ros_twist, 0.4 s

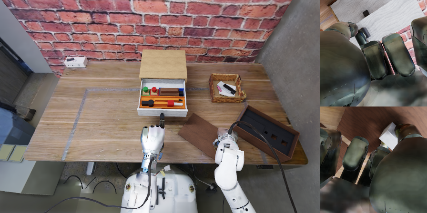R 419 -302 32, 9 14 -99, -79 61 2, 18, tips 43 -146 238, 44 -173 238, 32 -140 150, 53 -143 143, 67 -149 120. L 438 -2 180, 70 -20 -69, 72 17 68, 0, tips -1 160 229, -2 169 228, 4 149 142, 22 154 133, 41 162 118. Camera 148 3 833, 52 0 -85, 1 -100 0

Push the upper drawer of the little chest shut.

right_twist: {linear: {x: -0.001, y: -0.014, z: 0.093}, angular: {x: 0.00, y: -0.02, z: 0.00}}
right_gripper: {position: 0.000}
right_thumb: {thumb_x: 0.000, thumb_y: 0.000, thumb_z: 0.000}
right_index: {index_x: 0.000, index_y: 0.000, index_z: 0.000}
right_middle: {middle_x: 0.000, middle_y: 0.000, middle_z: 0.000}
right_ring: {ring_x: 0.000, ring_y: 0.000, ring_z: 0.000}
right_little: {little_x: 0.000, little_y: 0.000, little_z: 0.000}
left_twist: {linear: {x: 0.063, y: -0.004, z: 0.001}, angular: {x: 0.00, y: -0.01, z: 0.00}}
left_gripper: {position: 0.000}
left_thumb: {thumb_x: 0.000, thumb_y: 0.000, thumb_z: 0.000}
left_index: {index_x: 0.000, index_y: 0.000, index_z: 0.000}
left_middle: {middle_x: 0.000, middle_y: 0.000, middle_z: 0.000}
left_ring: {ring_x: 0.000, ring_y: 0.000, ring_z: 0.000}
left_little: {little_x: 0.000, little_y: 0.000, little_z: 0.000}
